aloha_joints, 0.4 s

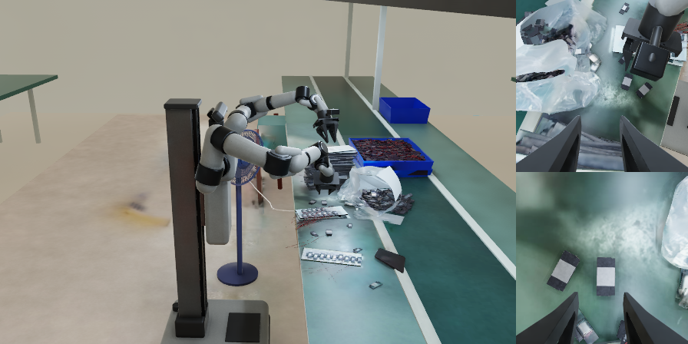R joints -76 30 -68 -103 43 48 -42, 465 74 60, -1 48 -88, 100 0 -1, 37. L joints -51 79 -15 -118 46 47 -72, 498 211 247, 23 -61 -76, -94 -35 0, 33. Torso joints 440. Base. Camera 246 -1806 834, -3 94 -34, 100 3 0
[-0.895, 1.379, -0.263, -2.067, 0.799, 0.823, -1.256, 0.37, -1.322, 0.525, -1.186, -1.805, 0.745, 0.834, -0.730, 0.41, 0.440, 0.000, 0.000, 0.000]

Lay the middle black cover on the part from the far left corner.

[-0.855, 1.402, -0.218, -2.056, 0.794, 0.798, -1.294, 0.38, -1.291, 0.485, -1.200, -1.780, 0.712, 0.842, -0.703, 0.41, 0.440, 0.000, 0.000, 0.001]
